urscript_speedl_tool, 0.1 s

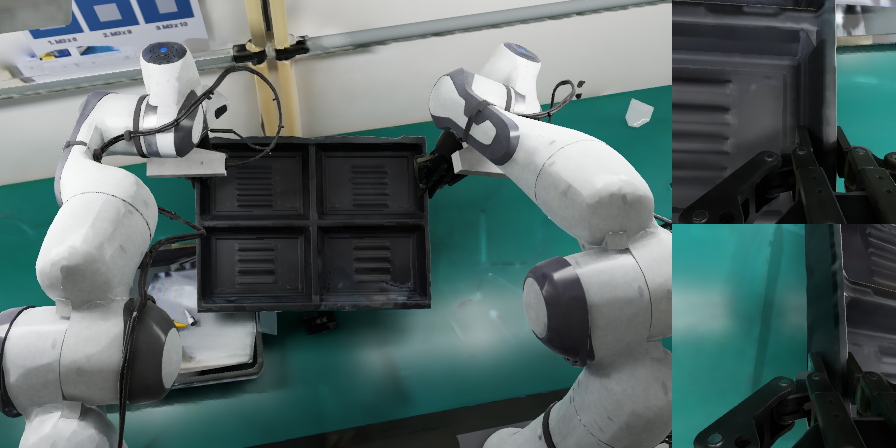R 184 1060 574, -35 90 -28, -90 -40 -16, 18. L -274 1046 588, -2 99 -11, -100 -3 -5, 20. Camera 1260, 0 90 43, 100 0 0

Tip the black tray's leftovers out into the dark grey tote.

speedl(in_tool([0.002, -0.144, -0.016, -0.02, 0.18, 0.01]), a=5) # right
rq_move(254) # right
speedl(in_tool([0.015, -0.137, 0.044, 0.01, 0.18, -0.07]), a=5) # left
rq_move(255) # left
